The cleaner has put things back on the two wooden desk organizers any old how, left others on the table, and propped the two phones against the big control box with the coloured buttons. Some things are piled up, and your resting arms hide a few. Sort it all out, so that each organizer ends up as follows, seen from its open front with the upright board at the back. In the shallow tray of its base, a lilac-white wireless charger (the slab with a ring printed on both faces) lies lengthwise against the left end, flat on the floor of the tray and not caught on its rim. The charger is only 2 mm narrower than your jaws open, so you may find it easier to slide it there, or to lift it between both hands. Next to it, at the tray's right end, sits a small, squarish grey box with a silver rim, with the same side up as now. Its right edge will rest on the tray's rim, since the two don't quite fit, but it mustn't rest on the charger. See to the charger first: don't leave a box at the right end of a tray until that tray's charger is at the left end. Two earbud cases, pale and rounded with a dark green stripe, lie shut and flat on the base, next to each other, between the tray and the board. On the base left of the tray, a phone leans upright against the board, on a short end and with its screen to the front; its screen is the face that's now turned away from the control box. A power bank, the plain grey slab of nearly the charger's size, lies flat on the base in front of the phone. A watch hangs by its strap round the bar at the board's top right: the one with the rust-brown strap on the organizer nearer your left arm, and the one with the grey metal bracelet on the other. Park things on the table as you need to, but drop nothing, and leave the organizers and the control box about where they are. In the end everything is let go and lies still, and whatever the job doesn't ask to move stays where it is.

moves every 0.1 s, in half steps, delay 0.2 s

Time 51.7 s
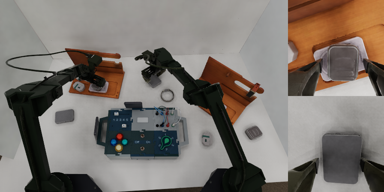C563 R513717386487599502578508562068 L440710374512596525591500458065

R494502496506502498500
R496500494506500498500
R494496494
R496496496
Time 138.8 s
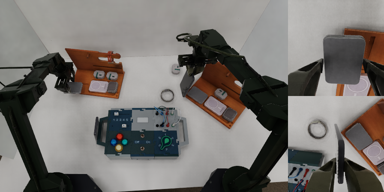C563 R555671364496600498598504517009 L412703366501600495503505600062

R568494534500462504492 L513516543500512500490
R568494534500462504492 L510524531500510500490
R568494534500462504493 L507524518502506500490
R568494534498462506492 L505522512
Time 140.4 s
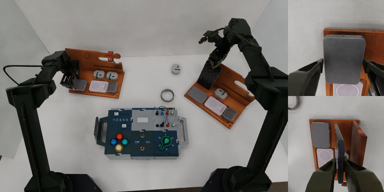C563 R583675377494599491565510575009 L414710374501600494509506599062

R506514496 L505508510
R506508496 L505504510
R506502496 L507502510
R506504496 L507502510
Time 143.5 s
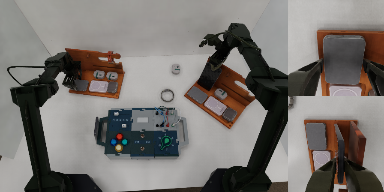C563 R584680378494600493565509575009 L414714376500600495511505599063

L502500496
L502500496
L502500496
L500500496
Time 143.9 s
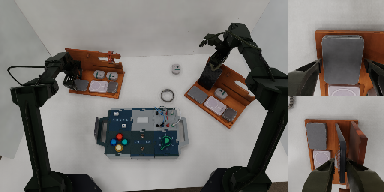C563 R584680378494600493565509575014 L415714376500600496511504599067

R502490502 L500484502502500500500
R502478504504500500500 L500468508
R504474508 L499454510
R504474508 L499438512506500500500
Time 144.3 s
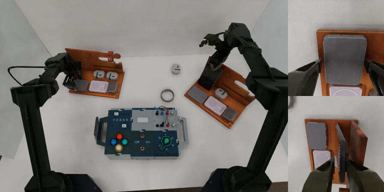C563 R585679378494600493565509575014 L415715375500600495511505599067

R503474510 L506424502510510503500
R505468512 L511418489510520503500
R491474509504494500500 L524424469510532505500
R480484507504490500500 L533436454510536505500
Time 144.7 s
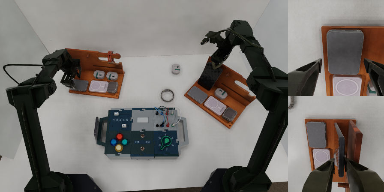C563 R585676378494600494565508575014 L415707374500600496514504599067

R478488507504490502500 L528454464508528504500
R462504506506486502500 L526460460508528504500
R445520507508482502500 L529460450506534504500
R450524503506486502500 L524462459508528504500
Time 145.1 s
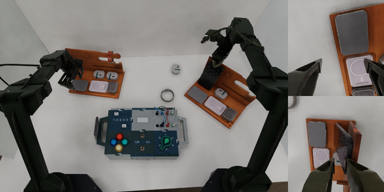C563 R584674379494600495562507578014 L420699366497600499532502595067

R448530505506484502500 L529464458508528504494
R447536507506484502500 L533464448506532506494
R454532505504486502500 L527470458506528504500
R449540509502484502500 L529470456506530504493
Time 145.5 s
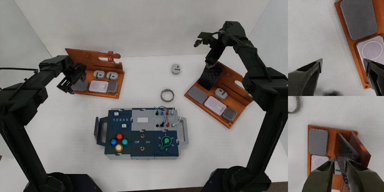C563 R577678381494600500555504584014 L425693357495600502549501587064

R445550513502482502500 L531468448506534506493
R453548509500486502500 L525472457504528506500
R449544517502484502505 L531472454504530506493
R449546523504484502505 L533470446504532506493
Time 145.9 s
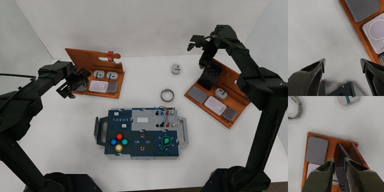C563 R571682383493600503547501588014 L430688348493600506564500577056

R455542521502486502500 L527474456504528506500
R451542523502484502520 L529474454504530506493
R450544529504482502520 L531474446502534508493
R457538523504486502511 L527478456502528506500
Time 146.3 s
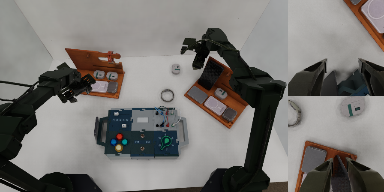C563 R565688386492600504539499592023 L435684339490599509576502565048

R452540527504486502531 L529478454502528506493
R452540533504484502530 L531476446502532508493
R456536527502486500518 L527480454500528508500
R456538527502484500500 L529480450500530508500
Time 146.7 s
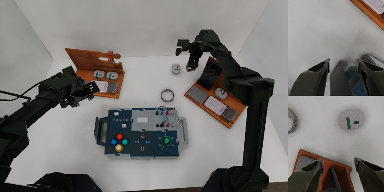C563 R559693391491599507531496595058 L440679331488599512586504551039

R454540533504482500500 L529478444499534510500
R460536528504486500500 L527482454500528508500
R462540530504486500500 L531482452499530510500
R462542532504484500500 L529482448497530510500
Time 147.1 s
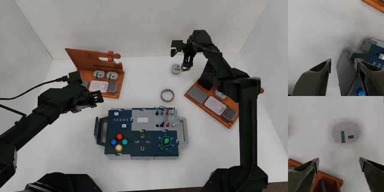C563 R553698397490599509522493597068 L445674322486598516594508534037

R466540526504486500500 L527484452497528510500
R473536514502490500500 L523494455498526508500
R480532507500494500500 L518502461498524508500
R482528501500494500500 L518506465498522508500
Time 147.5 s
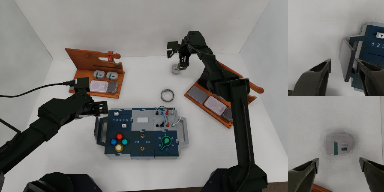C563 R550703402489599511514490599068 L450670313484597518598512518037

R484526499 L516508471498518508500
R484520501 L513506477498514508500
R484522497 L507512488498508506500
R484520497 L502520494
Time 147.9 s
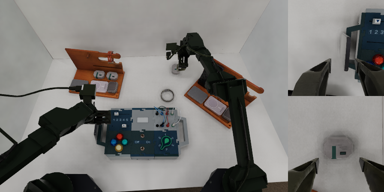C563 R549706403489599512512490599068 L453670307483596520599516506037

R484520497 L500526498
R484522497 L500526500
R484522495 L498528500
R484518497 L498524500
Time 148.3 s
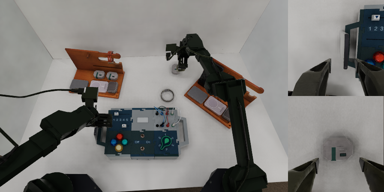C563 R549708403489599512512490599068 L454671306483596521599517504037

R486516495 L500518500
R486514495 L500514498
R486512495 L498514498
R486512493 L498514498
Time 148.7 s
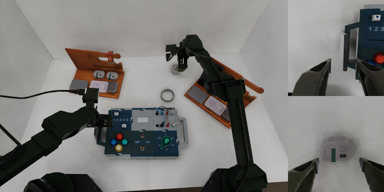C563 R549709404489599512512489599068 L454673306483596521599517504037

R486512493 L500514500
R488510495 L500510500
R490508497 L500506500
R496502500
hold
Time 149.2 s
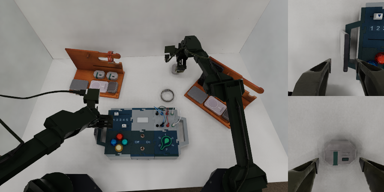C563 R547710403489599511511490599068 L454674306482596520598518503037

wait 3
R500504502502502500500
R498508506504506502500 L500500504
R498510504502506502500
R498512500 L502502504
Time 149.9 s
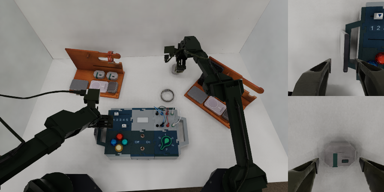C563 R547711403489599512511489599068 L454675306481596520598518503037

R500514498 L502500506502500498500
R500518498 L502502508
R502520494 L500502508
R502516496 L498502508
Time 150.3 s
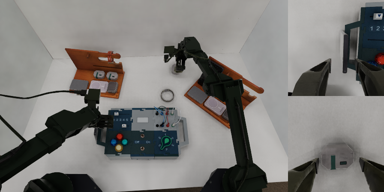C563 R547712404488598514513488598068 L454675306482596520598518503037

R502512496 L497500510502500500500
R502512498 L498502508
R502510502500502500500 L498502508
R502506508504502500500 L496502506
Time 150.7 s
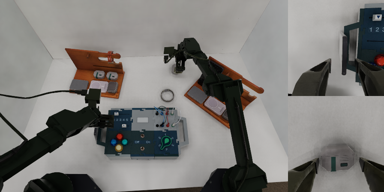C563 R547713404488598514513488598068 L454676307482596520598518503037

R503502512 L496504506
R504506508 L496506504
R506508506502502500500 L496506502
R506510506 L494508500498498502500
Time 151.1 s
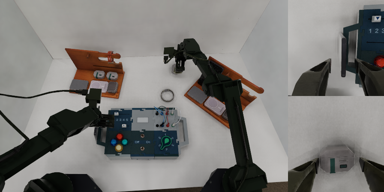C563 R546714405488598515513487598068 L454676308482596521598518502037

R506514504 L494508500
R506516500 L494508500
R506514500 L496510502498498502500
R506510496498502496500 L496510500
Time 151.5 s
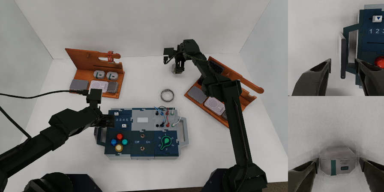C563 R546715405488598516513486598068 L454678308482596520598518502037

R505508488496502492500 L496508500
R503508482495502490500 L498506500498500500500
R497506478493500490500 L498508500
R497502478493500490500 L496508500
